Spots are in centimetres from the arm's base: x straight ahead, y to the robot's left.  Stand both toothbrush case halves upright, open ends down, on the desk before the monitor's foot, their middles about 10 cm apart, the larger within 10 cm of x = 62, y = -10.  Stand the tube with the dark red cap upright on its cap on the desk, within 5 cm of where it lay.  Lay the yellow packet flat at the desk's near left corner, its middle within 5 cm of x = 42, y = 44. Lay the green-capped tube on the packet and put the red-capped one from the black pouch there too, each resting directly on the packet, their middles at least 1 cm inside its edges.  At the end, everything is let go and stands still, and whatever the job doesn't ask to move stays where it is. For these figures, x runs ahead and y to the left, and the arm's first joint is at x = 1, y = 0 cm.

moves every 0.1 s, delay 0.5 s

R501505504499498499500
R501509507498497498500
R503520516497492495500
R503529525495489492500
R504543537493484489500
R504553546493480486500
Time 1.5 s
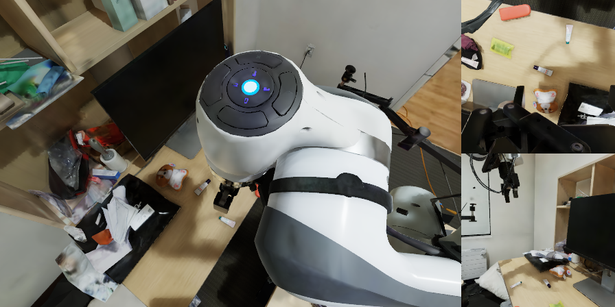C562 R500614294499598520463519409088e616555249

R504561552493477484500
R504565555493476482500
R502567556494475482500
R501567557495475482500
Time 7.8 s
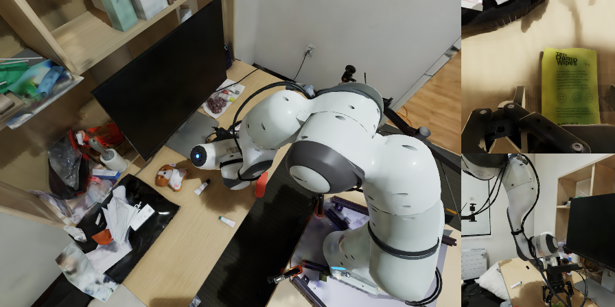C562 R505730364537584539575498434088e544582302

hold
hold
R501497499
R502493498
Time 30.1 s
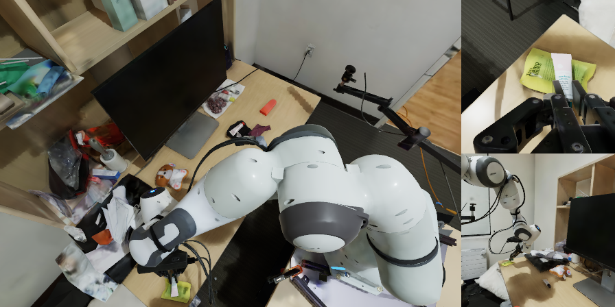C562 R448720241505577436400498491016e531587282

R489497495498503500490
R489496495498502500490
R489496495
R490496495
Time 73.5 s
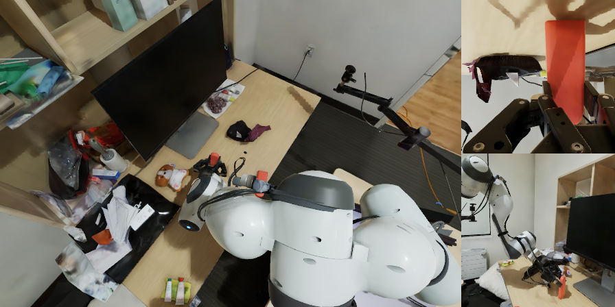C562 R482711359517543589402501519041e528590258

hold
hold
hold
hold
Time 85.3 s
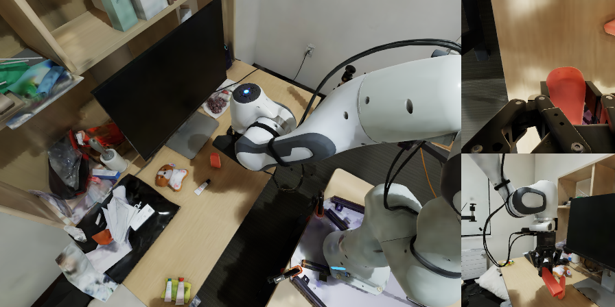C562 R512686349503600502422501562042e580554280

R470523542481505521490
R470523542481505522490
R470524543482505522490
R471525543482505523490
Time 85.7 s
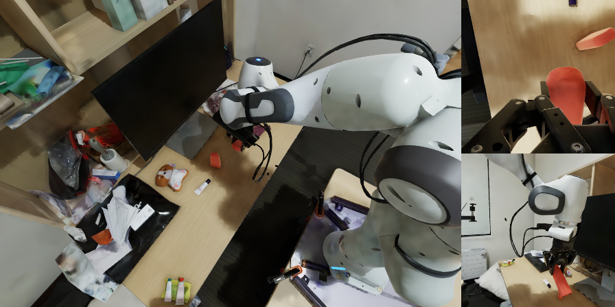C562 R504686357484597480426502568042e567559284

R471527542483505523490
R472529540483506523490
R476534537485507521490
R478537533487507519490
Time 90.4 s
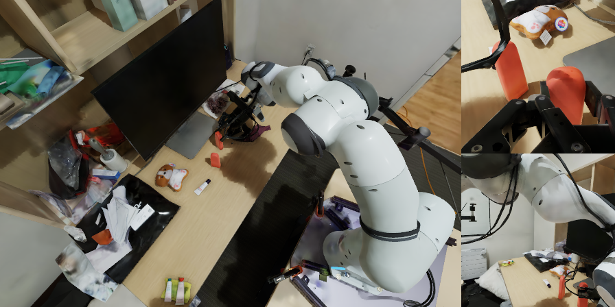C562 R484708381429544446443509582042e554602327

R500500500500500500540
R500500500500500500540
R501500500500500500535
R501499500500500500526
R501499500500500500518
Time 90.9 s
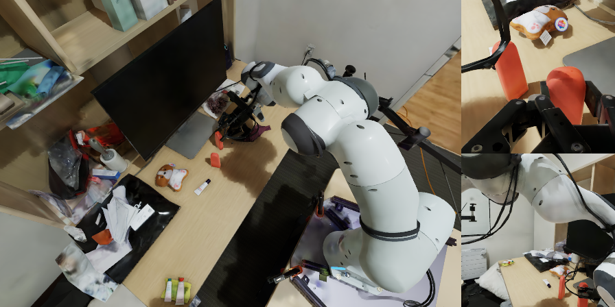C562 R484708381428544446444509582041e554602327

R501499500500500500509
hold
hold
hold
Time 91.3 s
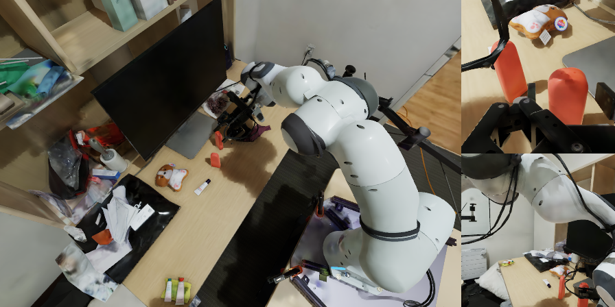C562 R484709381428545446444509582074e554602327

hold
hold
hold
hold
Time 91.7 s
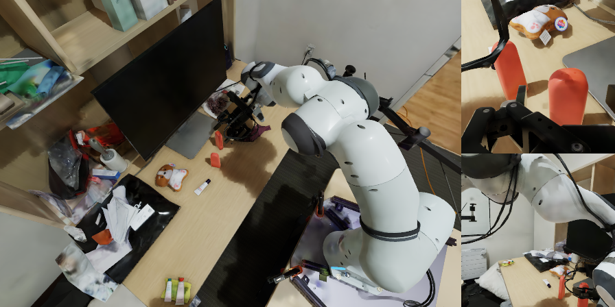C562 R484708381428545446444509582084e554601327

R504497501
R508495501
R514489505
R518484509
R520477511501499498469
R521472510502499496469
R516469502503498491472
R511468494505498486481
R502470483508498480491
R494473475512499476500
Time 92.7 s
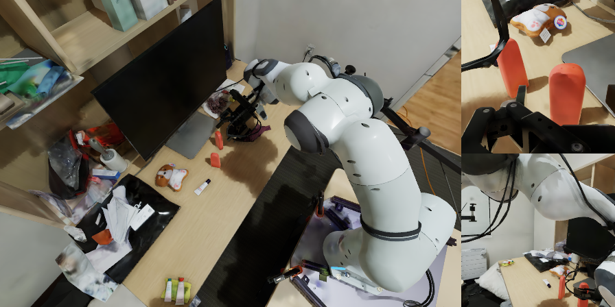C562 R487706383429546447444508583083e556599327

R488474468514499473500
R487474465515499472500
R489474464516499473500
R492474466517499474500
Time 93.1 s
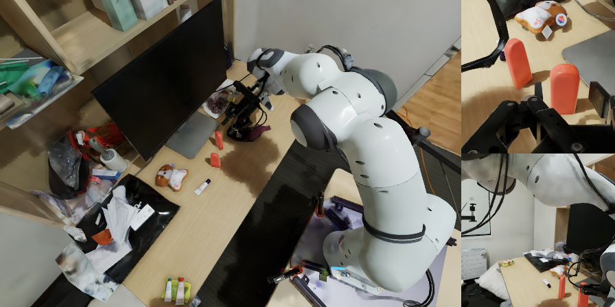C562 R493698386434554448443509582053e557593324

R494475467517499474500
R495475468517499475500
R494478469518498475500
R493481470518498476500
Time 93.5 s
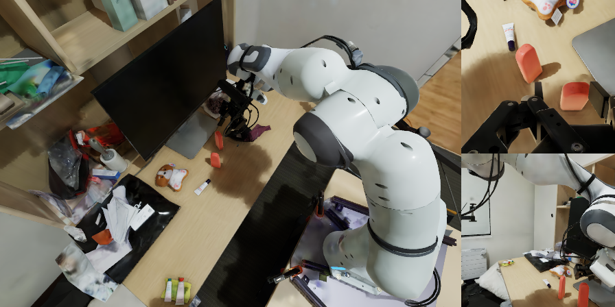C562 R488690377456579458444512582053e553578307

R490494468519497476500
R488505467520496477500
R485524465521494478500
R483538463521492479500
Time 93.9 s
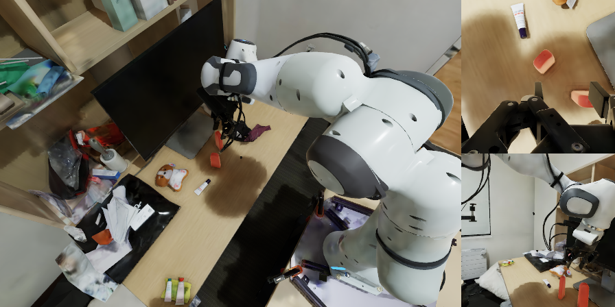C562 R486684369478593471444512582053e553570293

R481552463522490479500
R479562466524489479500
R478567471524489481500
R477568475524489482500
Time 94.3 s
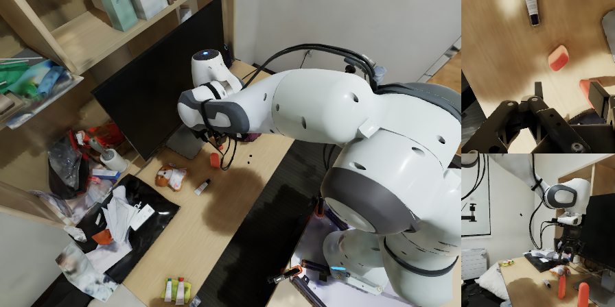C562 R482682357503599490442510581053e552567282

R479561483521490486500
R480552490518492488500
R483538500514495492500
R485526507510497495500
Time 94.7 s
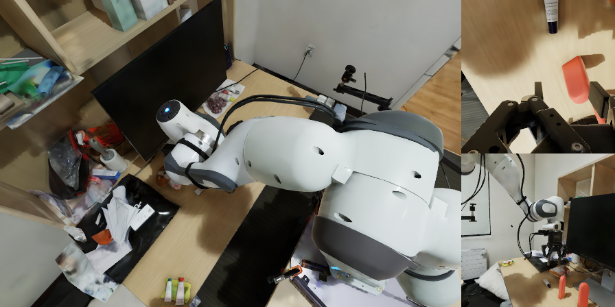C562 R476698340524596514433505574053e542573269

R487513512507499497500
R489504513505500499500
R491499512504500499500
R492497511503500499500
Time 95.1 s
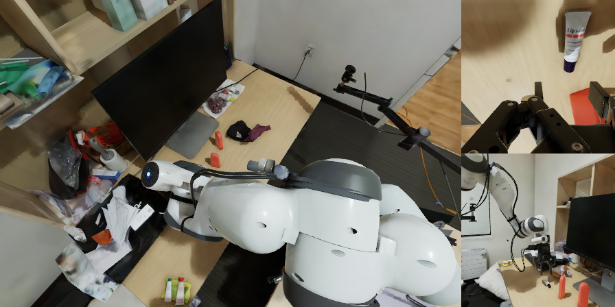C562 R474714331533589531427503568053e533583259

R493497511503500499500
R494498510503501499500
R495499509
R498500506
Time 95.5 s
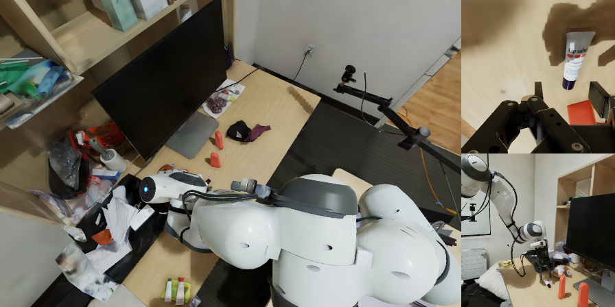C562 R472720331534587536425502567053e529589257

R499501503
R500500500
hold
R501499498
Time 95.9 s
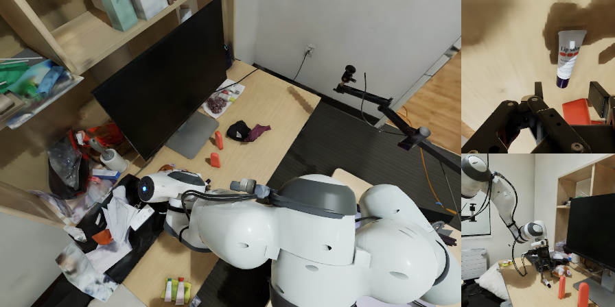C562 R470719332534586537425500566053e528590257

R501499498
R501499498
R501499498
R501499498
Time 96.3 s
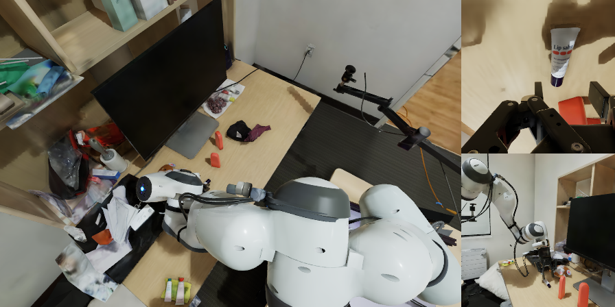C562 R470720334535585539426500567053e527592256

R501499498
R501499497
R501499497
R501499497
R501499498
R501499498
R501499498
R502499498
R502499499
R502499499
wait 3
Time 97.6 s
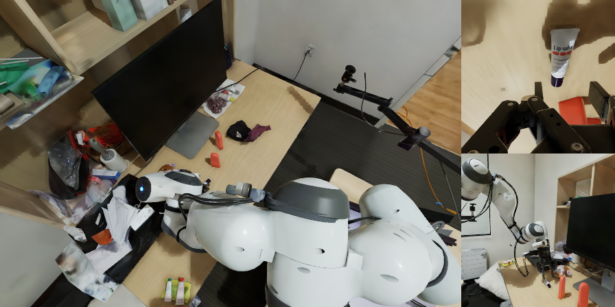C562 R470719334535585539426500567053e527592256

hold
hold
hold
R499503501
R500506501
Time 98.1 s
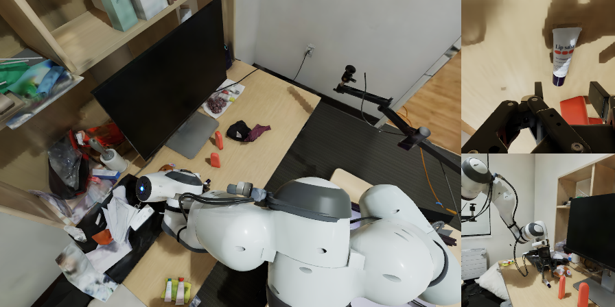C562 R470719333535585538426500567053e527592256

R500509500
R500511500
R498512500
R497514501
R496516501
R496516502
R495518503
R495519504
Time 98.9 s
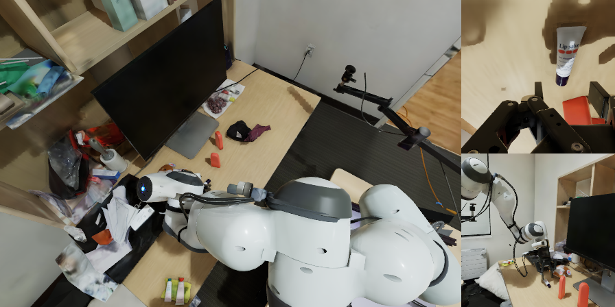C562 R471720333536585538426501568053e527591256

R494517504
R494518504
R493519504
R493520504
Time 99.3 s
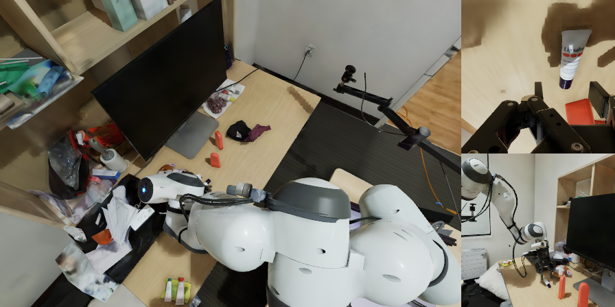C562 R472721332536585538426502567053e527592256

R493520505
R493517505
R492515506
R492512505
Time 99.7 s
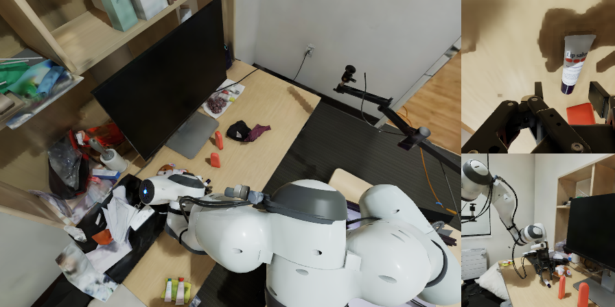C562 R472723332536585538426502567053e526593256

R491511505
R491511505
R491511505
R492510505
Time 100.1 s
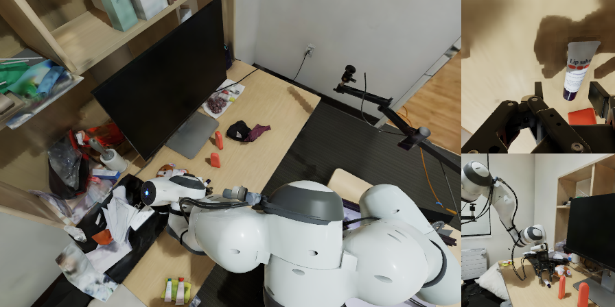C562 R473725332536585538426502567053e526594256

R495508504
R496505502
R498502500
hold
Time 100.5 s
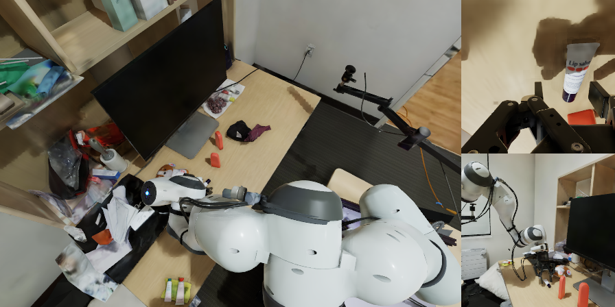C562 R472726332536585538426501567053e526595256

R500498499
R501497499
R502498499
R502498499
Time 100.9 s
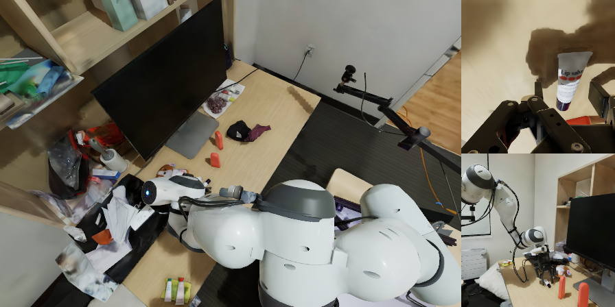C562 R471728334535585538426500567053e524597257

R502498499
R502498499
R502498499
R502498499
R502498499
R502498499
R502498499
R502498499
R502498499
R502498499
R501499499500500500460
R500500499500500500460
R500501500500500500460
R500501500500500500460
R500501500500500500468
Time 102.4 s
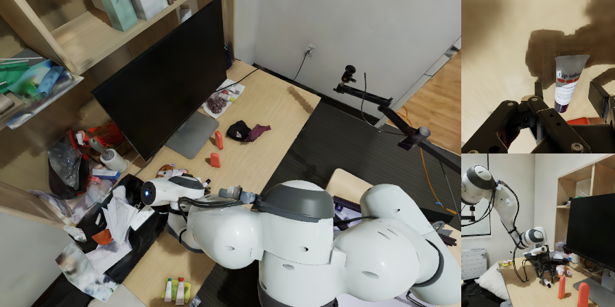C562 R470729333535585538426500567053e524597257

R500501500500500500478
R500501500500500500482
R500501500500500500482
R500501500500500500482
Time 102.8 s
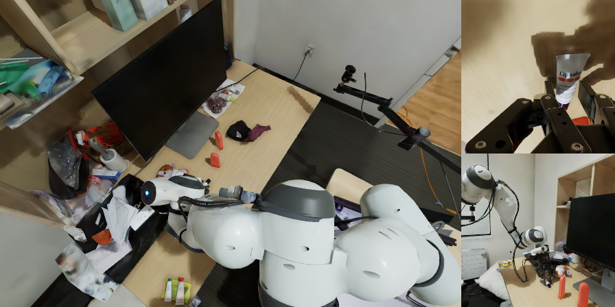C562 R470728333535586538426500567027e524597257

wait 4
R500497499499501501490
R500493499498502502490
R501487498495503505490
R502480497492504508490
R504474496488506512490
R505469494484506516490
R508469491480505521490
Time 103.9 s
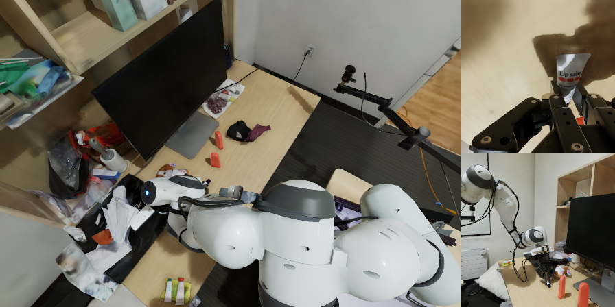C562 R470728333535586538426500568018e525596257

R509470488478505524490
R511471485478504526490
R512470484478504526490
R512470484480504527490
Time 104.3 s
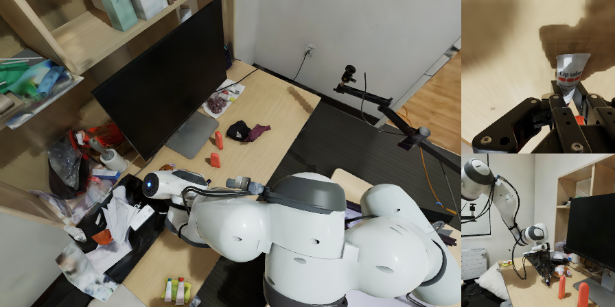C562 R471723332530591529432499573018e529589261

R511470485481504527490
R509472488483505527490
R507474491485506527490
R504480496487509526490
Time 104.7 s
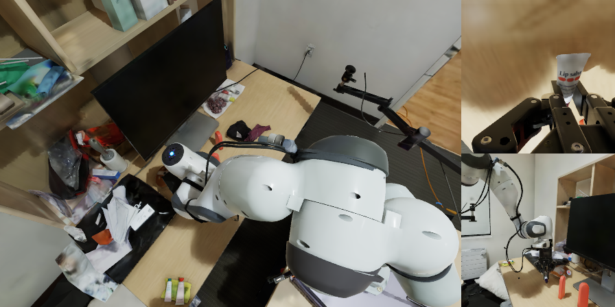C562 R473717329509599506438501578018e539576271

R501485500489511525490
R496492504491514523490
R492496507492517522490
R489500509493518522490
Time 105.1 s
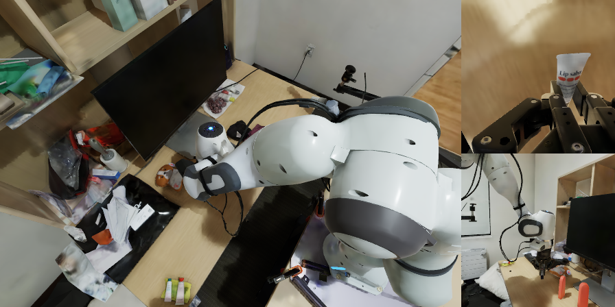C562 R476711325486598487443502582018e550568279

R488502510494519522490
R487504511495519522490
R486506513496519523490
R485510513497519523490
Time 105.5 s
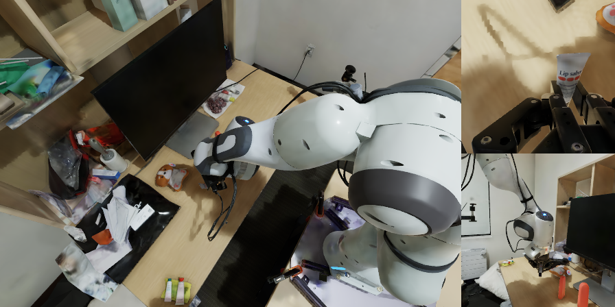C562 R475707323456587478457501590018e557564284

R486513514499519522490
R488520513500517520490
R490525513501515517490
R493528512501512514490
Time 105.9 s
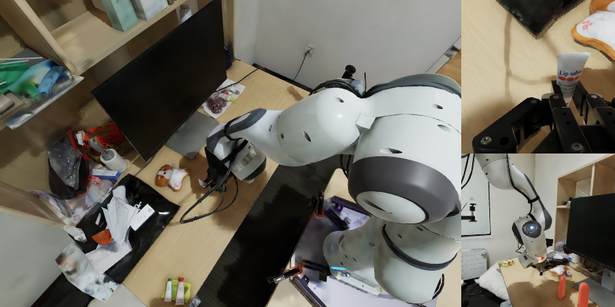C562 R473707324435575483475501597018e558565287

R495530512502510511490
R497527511502507507490
R498524510502504505490
R497516509502502503490
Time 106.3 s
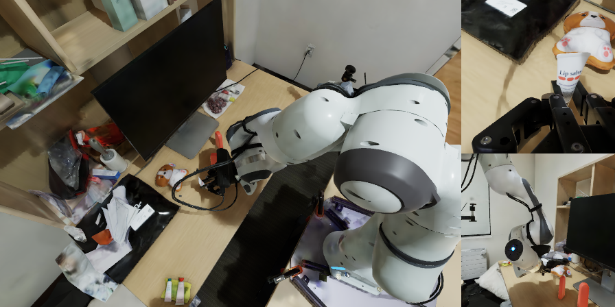C562 R469709326418557496495501600018e555568291

R497510510
R496506511
R496505510
R496505510
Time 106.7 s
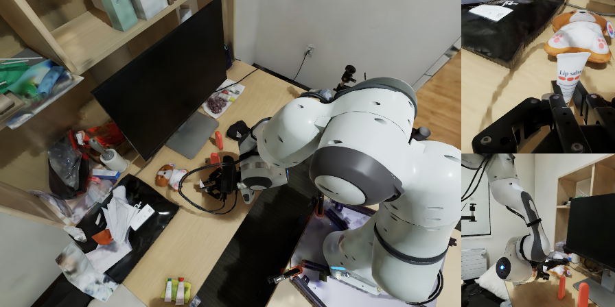C562 R468716326413548504505501600018e550573295

R497505510
R497505509
R498505506
R499504503
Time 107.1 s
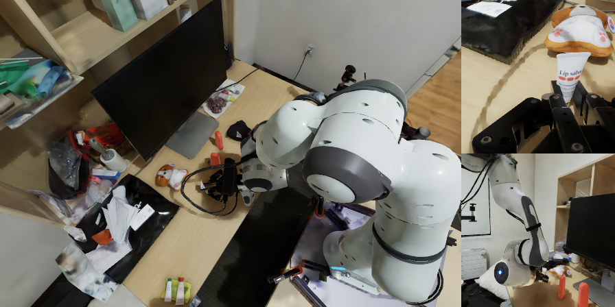C562 R468718326412547505506501600018e548575296

R499502500
hold
hold
R500498499
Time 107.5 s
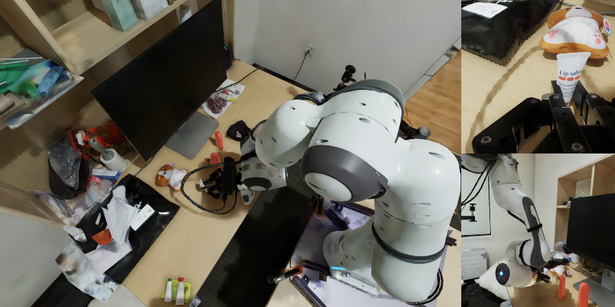C562 R468719328412546506507500600018e547576297

R500498498
R500498498
R500498498
R500498498
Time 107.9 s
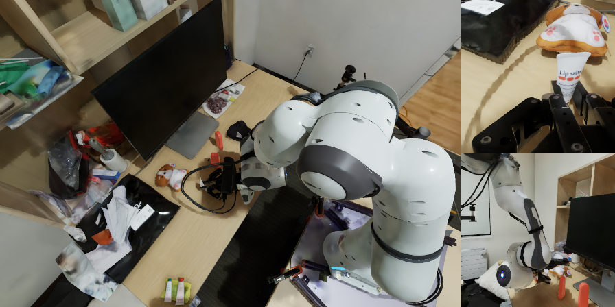C562 R467720329412546506507499600018e547577297

R500498498
R500498498
R500498498
R501498499
R501498499
R501498500
R501498500
R501498500
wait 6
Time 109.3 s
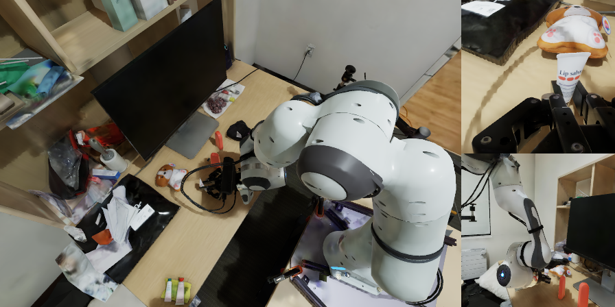C562 R467720329411546506507499600018e547577297

hold
R500503501
R499505501
R499508501
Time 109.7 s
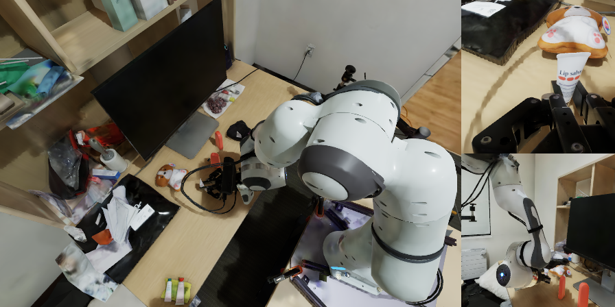C562 R467719328412546506507499600018e547577297

R499511501
R499511501
R499514501
R498516501
R498515502
R497517502
R496517502
R495516503
R494516503
R494516504
R495516504
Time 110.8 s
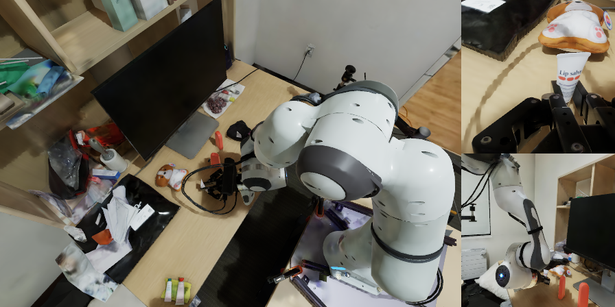C562 R468721328412547506507500600018e546577297

R496516503
R497516503
R497516503
R497516503
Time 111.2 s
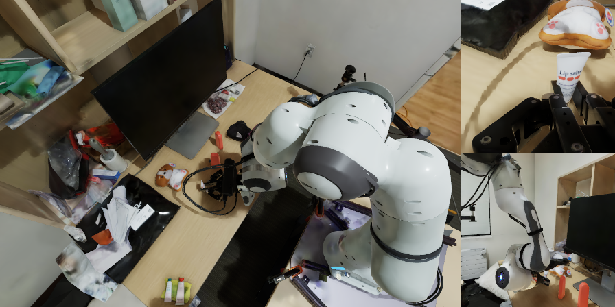C562 R468722328412547506507501600018e546578298

R497516503
R498516502
R500500500500500500490
R500500500
hold
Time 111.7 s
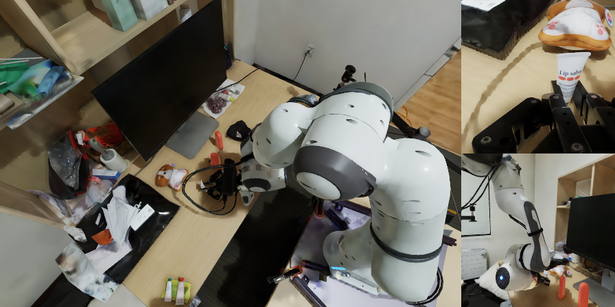C562 R468722328411546506507500600018e545579298

hold
R501500500500500500540
R501500500500500500540
R501500500500500500540
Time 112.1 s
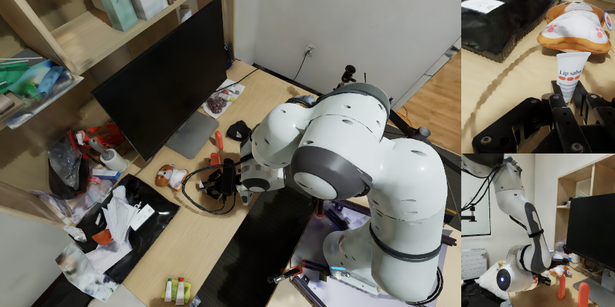C562 R466722329411544506507500600018e545580298

R500500500500500500533
R500499499500500500525
R500499499500500500516
R500499500500500500508
hold
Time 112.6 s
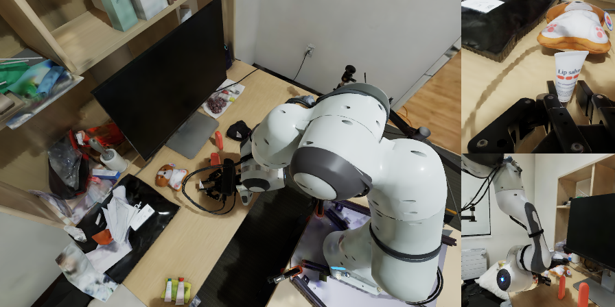C562 R466722329411545506507499600032e545580298

hold
hold
hold
hold
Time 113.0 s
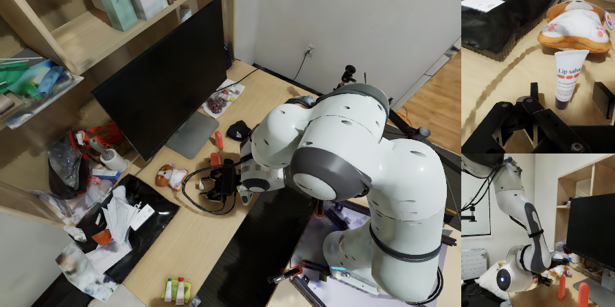C562 R466723329411545506507499600061e545580298

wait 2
R505497499
R510494497
R518488497
R523481496
R529466495500500501527
R533454494500499502527
R534441493500498502524
R535432493499498502515
R531431493499499502507
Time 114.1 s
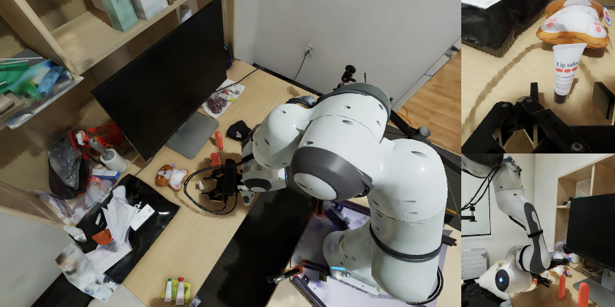C562 R469723329411546507508500600061e545579298

R528433493
R522445492
R518456492
R513472493
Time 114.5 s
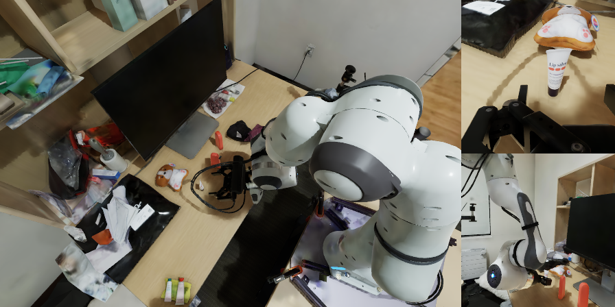C562 R477714329411546508508498600085e553571295

R509484495
R506492496
R505496497
R504497498
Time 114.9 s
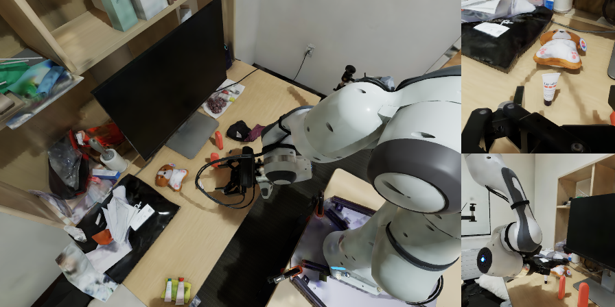C562 R483698329411545508508498600088e566560287

R504497499
R503496500
R503496501
R502497501
